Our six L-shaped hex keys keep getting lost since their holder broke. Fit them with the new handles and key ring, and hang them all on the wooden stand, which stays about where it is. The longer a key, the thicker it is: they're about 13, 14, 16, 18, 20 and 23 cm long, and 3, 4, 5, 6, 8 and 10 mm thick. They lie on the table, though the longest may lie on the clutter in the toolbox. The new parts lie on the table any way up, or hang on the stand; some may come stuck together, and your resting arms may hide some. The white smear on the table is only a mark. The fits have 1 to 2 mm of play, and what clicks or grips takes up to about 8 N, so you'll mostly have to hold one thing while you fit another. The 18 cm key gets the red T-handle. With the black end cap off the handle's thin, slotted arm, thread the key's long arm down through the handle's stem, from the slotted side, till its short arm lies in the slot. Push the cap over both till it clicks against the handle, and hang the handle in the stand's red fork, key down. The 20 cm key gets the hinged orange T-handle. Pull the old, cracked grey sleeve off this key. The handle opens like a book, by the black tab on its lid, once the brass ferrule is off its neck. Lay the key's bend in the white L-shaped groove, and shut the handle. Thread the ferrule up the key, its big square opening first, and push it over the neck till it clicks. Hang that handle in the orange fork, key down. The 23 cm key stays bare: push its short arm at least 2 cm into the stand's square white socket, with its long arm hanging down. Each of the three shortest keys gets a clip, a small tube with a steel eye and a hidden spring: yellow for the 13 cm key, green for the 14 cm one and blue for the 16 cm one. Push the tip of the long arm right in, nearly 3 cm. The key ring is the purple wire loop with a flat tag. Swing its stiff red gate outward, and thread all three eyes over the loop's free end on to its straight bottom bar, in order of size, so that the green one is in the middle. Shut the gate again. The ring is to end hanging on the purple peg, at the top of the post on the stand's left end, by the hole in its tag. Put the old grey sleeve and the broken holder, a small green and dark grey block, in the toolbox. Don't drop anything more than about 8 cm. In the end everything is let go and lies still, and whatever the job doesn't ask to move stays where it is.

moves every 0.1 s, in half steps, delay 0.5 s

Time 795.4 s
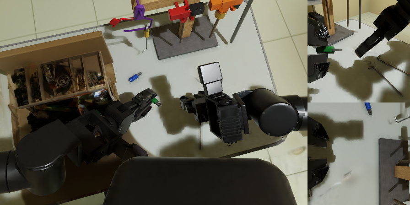C577 R537686298483588544596505528022e631610267 L505665293560559554470579446015e397589230

R509506486490506497500 L503486499509502492490
R505506485490506497500 L503486497508502494490
R509508480489508496500 L506482495511504491490
R508510475488508498500 L508480494512504489490e494510479
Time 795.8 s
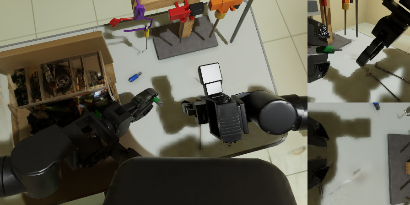C577 R539687294487592538597504523022e631611267 L506662292565551557474585454015e395589226

R510510476486508498500 L506482495511504491490
R509508478489506496500 L508480496511504491490
R508508482490506497500 L504480499511504493490
R506510475488506498500 L506484495511504493490
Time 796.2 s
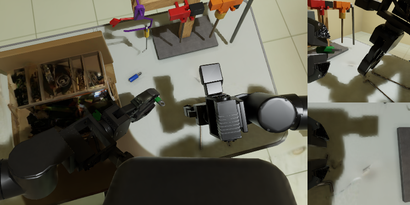C577 R541689290491595531598503518022e630611267 L507658292569543558478589461015e394590223

R508510475488506498500 L505482497511504491490
R507508477490506497500e499492508 L506486495509504492490
R508508482492506498500e499490510 L503486497508502494490
R506506481492504498500 L503488497506502494490
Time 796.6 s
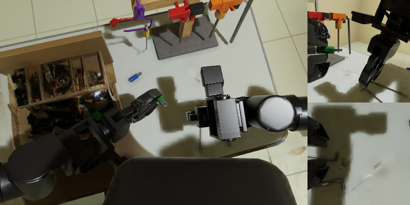C577 R543691285494597522599503513022e630612267 L509654291574533559483594469015e394591221

R504504487494504500500 L503490497504502495490
R502502488496504501500 L503492499506502495490
R502504486494504500500 L503490499506502495490
R503504484494502498500 L503492497505502497490
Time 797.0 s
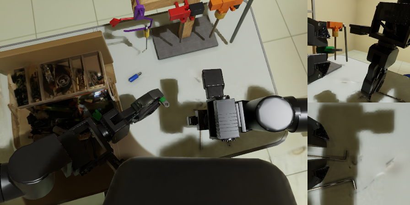C577 R544693280497599515600502509022e630612267 L510651290577525559487596477015e394592220

R504504489496502499500 L505490497506502495490
R502504488496502499500e497492510 L503492497504502495490
R502504488494502500500e496490511 L503494497
R501502492 L503492499503502497490
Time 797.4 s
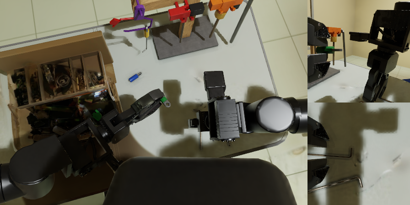C577 R545693277498599511600502506022e630611267 L511649290579519559490598481015e394592220

R502502492496502499500 L503492499505502497490
R503504490 L503494499505502497490
R501504492496502499500 L505492497
R501504490496502499500 L504492499503502497490
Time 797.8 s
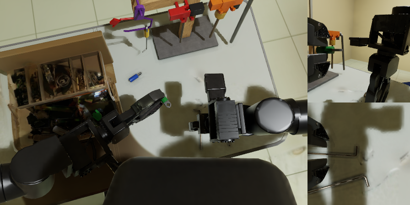C577 R546694274499600507600501504022e630611268 L511648289580516558493598484015e394593220

R503504490496504499500e499490510 L504492499
R503504490e499488510 L503492499505502497490
R502502492496502501500 L503490497505502497490
R501502492 L503492497503502497490
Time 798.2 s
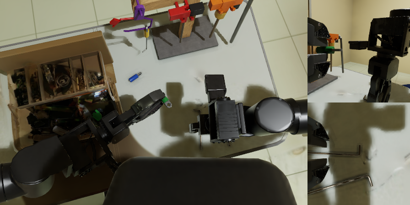C577 R547695273499600505600501503022e630610268 L512647289581513558494599486015e394593220

L503496499
hold
hold
L503496499
